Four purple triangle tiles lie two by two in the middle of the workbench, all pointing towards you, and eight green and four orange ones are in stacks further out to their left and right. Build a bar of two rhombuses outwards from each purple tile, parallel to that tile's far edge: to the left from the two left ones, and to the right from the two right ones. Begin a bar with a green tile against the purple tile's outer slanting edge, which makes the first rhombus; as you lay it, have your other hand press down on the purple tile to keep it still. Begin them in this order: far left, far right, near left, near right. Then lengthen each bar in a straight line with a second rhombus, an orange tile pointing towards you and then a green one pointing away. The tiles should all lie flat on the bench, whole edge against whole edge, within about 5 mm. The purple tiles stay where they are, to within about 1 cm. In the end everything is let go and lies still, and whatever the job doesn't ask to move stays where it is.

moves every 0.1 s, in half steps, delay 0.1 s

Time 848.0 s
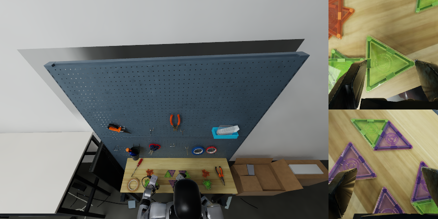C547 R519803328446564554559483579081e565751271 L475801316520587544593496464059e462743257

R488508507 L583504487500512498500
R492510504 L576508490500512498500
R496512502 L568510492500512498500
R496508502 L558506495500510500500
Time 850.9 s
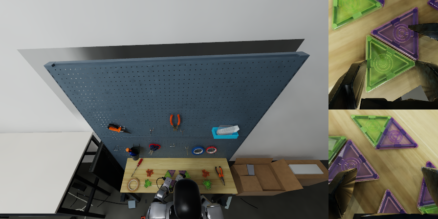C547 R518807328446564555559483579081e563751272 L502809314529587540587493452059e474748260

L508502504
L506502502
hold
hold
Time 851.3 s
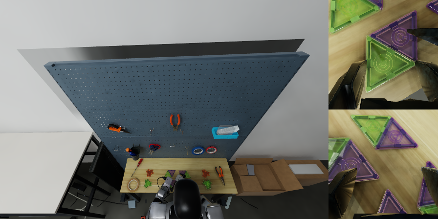C547 R518807328446564555559483579081e563751272 L503809315529587540587493452059e474749261

hold
L500500498498500500506
hold
hold
hold
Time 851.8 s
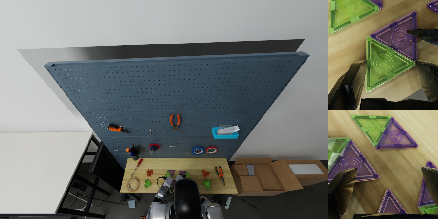C547 R518807328446564555559483579081e563751272 L503809315529587540587493452059e474749261

hold
R500500500 L500500498500500500517
R498500500 L500500498500500500517
R494492508502500502500 L498492496500500500510
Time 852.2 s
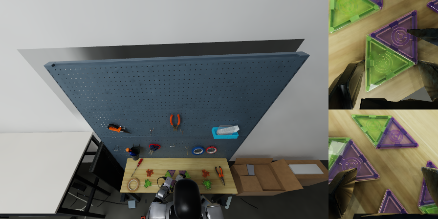C547 R518807328446564555559483579081e563751272 L503809315528587540587493452069e474748261

R489484517 L496480494
R489476517504500504500 L483470487
R487466519506500504500 L475466483
R513460511502514506500 L490466497504506502507
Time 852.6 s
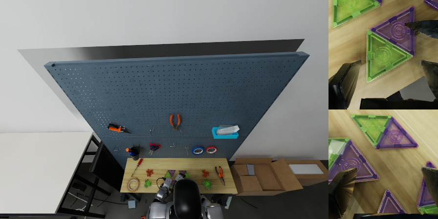C547 R518806329446565554559483579081e563751272 L501806312528588539587494451074e473748259

R542462504494528504500 L511466511506512502507
R562462501490536505500 L521472517506516504500
R570462502490536507500 L521478517506516504500
R552466503494528506500 L517484513504512504500
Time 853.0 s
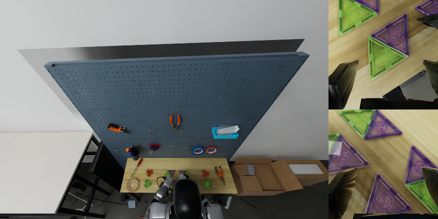C547 R526803327455568557570487570081e566751266 L502801313529587539584496446081e471747259

R556470503494528506500 L517488515504512504500
R564476502494530504500 L519490517504514504500
R556478501496526506500 L517492517504512504500
R560480501494526504500 L515496515504512506500
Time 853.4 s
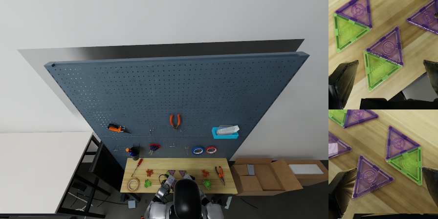C547 R538800324465572559581492558081e570751261 L506798316531587539579498439081e471748263

R566482500494530504500 L517498517504512506500
R558484501494526504500 L515498515504512504500
R562486501494528504500 L517500515502512504500
R570488498492530502500 L519500517504514504500
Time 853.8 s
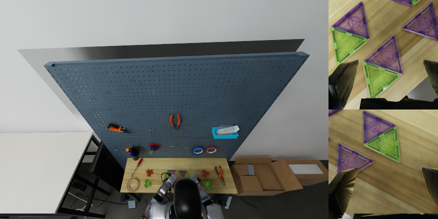C547 R549800323474576559589496545081e572750257 L509798318532587538575501434081e472748267

R562490497494526502500 L515500519504512504500
R564490498494526502500 L519504517504512504500
R572494496494530502500 L521504521504512504500
R564494496494528504500 L517504519504510504500
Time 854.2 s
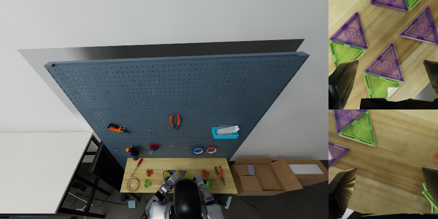C547 R561800320483580557595498530081e573749255 L512798321533587537569505428081e473748271

R560496497496526502500 L515506515504510504500
R558498499496524502500 L515508515506510504500
R554500499496522502500 L513506517506510504500
R548502497496518502500 L513504515504508502500
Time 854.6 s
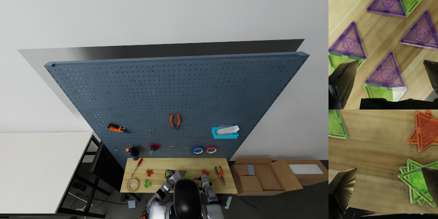C547 R571801318492583555599500516081e574749254 L515800323533587537565507424081e475747274

R538500502498516502500 L509504514504508502500
R530498506498516502500 L507504512504506502500
R524498507498514502500 L507502512504506502500
R520498507500514502500 L505500512504506502500
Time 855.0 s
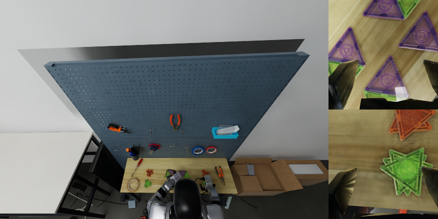C547 R578802317496586551600500507081e575749255 L517801324534587536561509421081e476747276

R516498505500512502500 L505500512504506500500
R516498507502512500500 L505500512504504500500
R517498509502512500500 L505500512504504502500
R513496509502510502500 L501498512
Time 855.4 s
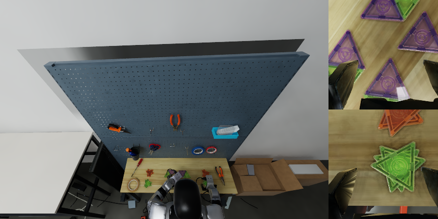C547 R581803316500587549600500500081e575749256 L517802325534587535559509420081e476747277

R509494510502506502500 L503498510
R503494510 L501496510
R501492512 L501496510
R501492514506502502500 L501494510
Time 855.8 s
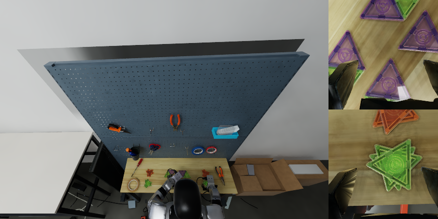C547 R582803315501588548600500498081e575749256 L518802325534587535558510419081e477747278

R501492514506502502500 L501494510
R501492512 L500496508
R500496506 L500498506
R500498504 L498498504
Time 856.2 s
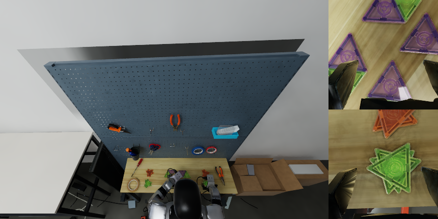C547 R582803317501587549600501497081e575749257 L518802326534587536558511419081e477747278

hold
hold
hold
R498510500
R498520500500502500500
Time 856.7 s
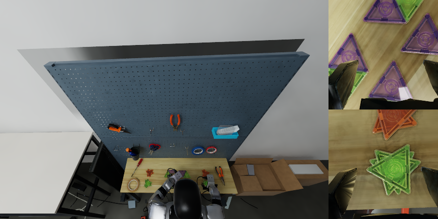C547 R582802317501587550600501497081e575749257 L518802326534587536558511419081e477747278

R498524500500502500494
R500522498500500498494
R502514498
R502508498
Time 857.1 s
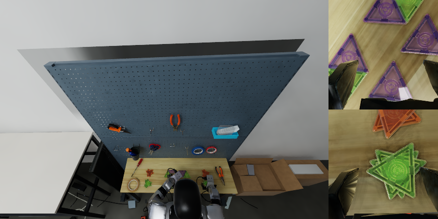C547 R581806317501586550600502495076e574749257 L518802326534587536558511419081e477747278

R500504498498500498494
R500502498498500498494
hold
R502504496
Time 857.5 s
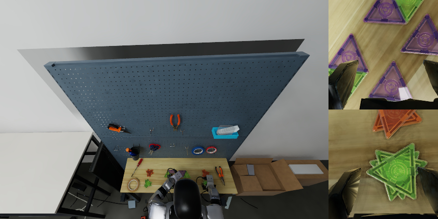C547 R581806318501586551600502495070e574749257 L518802326534587536558511419081e477747278

hold
hold
R500500500500498500482
R500500500500500500482
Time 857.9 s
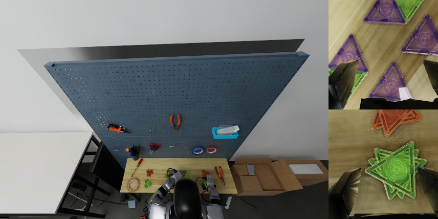C547 R582807317501587550600501495066e574749257 L518802326534587536558511419081e477747278

R500500500500500500491
R502500500500500500493
R500500500500500500493
R500500500500500500494
R502492502500500500504
R502486504500500500490
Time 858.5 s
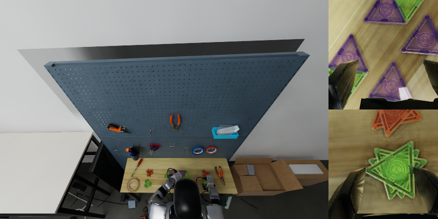C547 R581807317501587550600501495059e574749257 L518802326534587536558511419081e477747278

R482478503500486502490 L510504505
R462474502502474504504 L521508513
R436476496502468504500 L523512515
R419482488500468504500 L517514511
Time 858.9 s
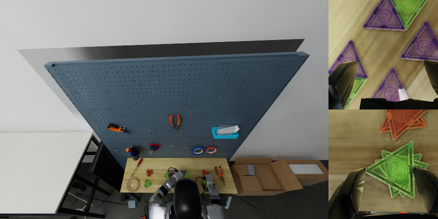C547 R578803317497587550600501505059e575749257 L520802328535586536558510419081e479747280

R423484490500474504500 L513514509
R419490490500474504500 L513512509502500502500
R419496488498474502500 L513510509
R423500488498474502500 L510508507
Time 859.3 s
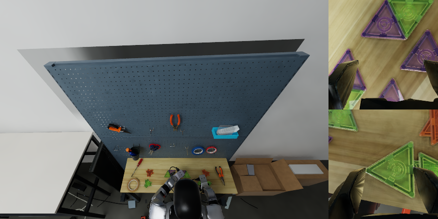C547 R565801316486586548598504521059e574749256 L524803330535586536558510419081e482746282

R425506488498474502500 L504512504
R429506492500476504500 L500516500
R436508494500480504500 L498516498
R448508493500484502500 L500512498
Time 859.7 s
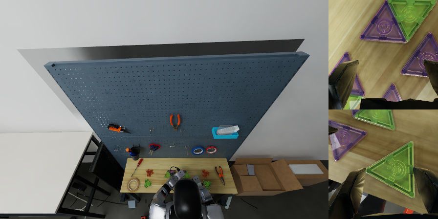C547 R553802314478587545593506535059e572750256 L524805330535586537558511419081e484746283

R456510494500484502500 L500510498
R464512496500484502500 L500508496
R470510498500486502500 L498506496
R476508495500488502500 L498506496
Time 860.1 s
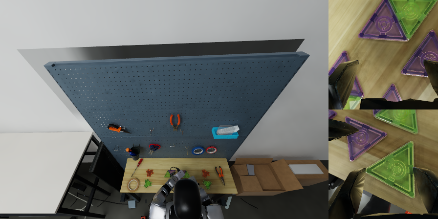C547 R546804313474587543590506543059e570750258 L524806330535586537558511419081e484746283

R478508495500490502500 L498506494
R480508497500490502500 L496508492
R480508499500492502500 L496508492
R480506497500492502500 L496506494
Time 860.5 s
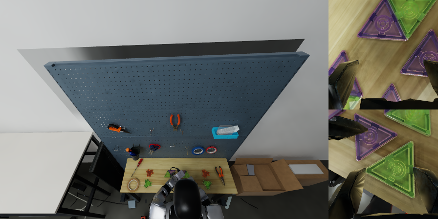C547 R543805312471587541587507548059e570750258 L524807330535586537558511419081e484746283

R486504499 L498504496
R488500499 L498504496
R492498500500498502490 L498504496
R492498500 L500504496
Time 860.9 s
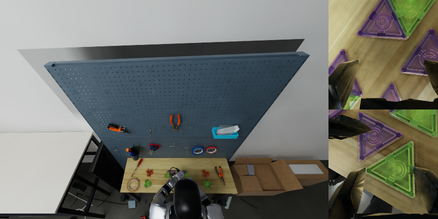C547 R542806312470587540586506550059e570750259 L524807330535586537558511419081e484746282

R492498500500498502504
R494498498
R496498498500498502490
R496498500
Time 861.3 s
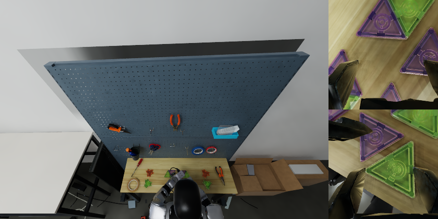C547 R542806312470587540586507551059e570750259 L524807330535586537558512419081e484746282

R496498500500500500504
hold
R500498502502500500490
hold
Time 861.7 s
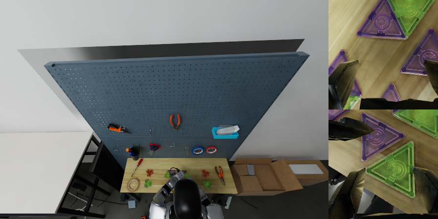C547 R541806312469587539586507551059e570750259 L524807330535586537558512419081e484746282

R500500502502500500504
hold
R502502498500500500490
R496514500500502500490
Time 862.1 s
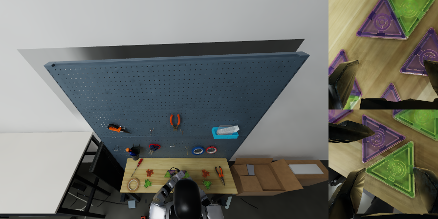C547 R541806312469586540586507551059e570751259 L524807330535586537558512419081e484746282

R490524503500504498504
R492522504
R492512508500502498490
R494504506
